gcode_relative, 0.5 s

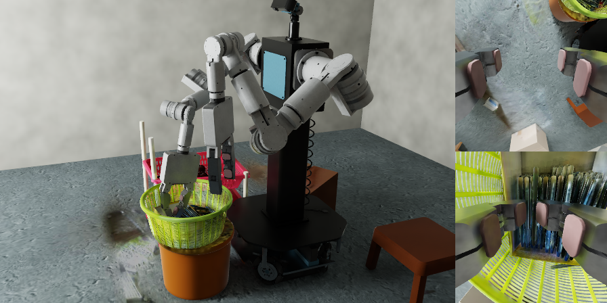R 558 43 378, 21 4 -98, -96 -19 -21, 24. L 459 415 673, -5 1 -100, -69 -73 3, 102. Camera 901 1675 1273, -32 -88 -34, -94 34 0

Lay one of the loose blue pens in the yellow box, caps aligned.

T1 G91 G1 X-12.4 Y-3.0 Z26.7 A-0.1 B1.5 C0.4 S15.6
